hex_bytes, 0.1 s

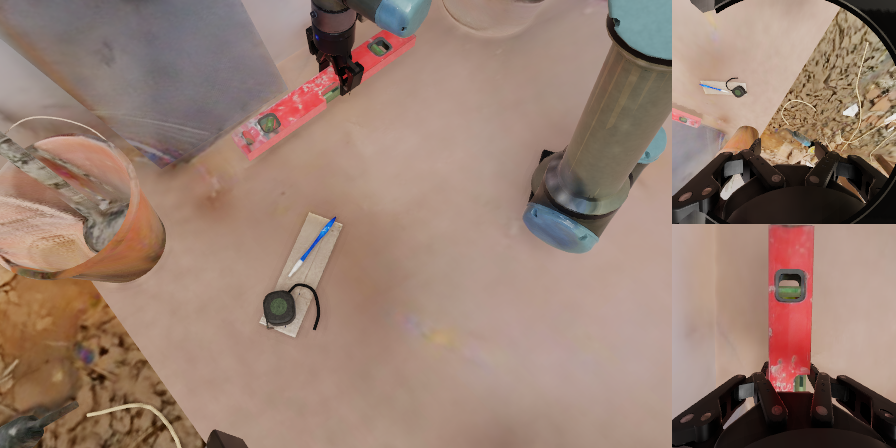R -9 795 616, 0 100 0, 64 0 -77, 61. L -138 458 -84, -45 88 15, -35 -2 -94, 87. Camera 877, -1 93 36, 100 1 0

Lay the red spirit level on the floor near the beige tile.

6AFA2A7EA8027FF70CC4F800800800800800800006
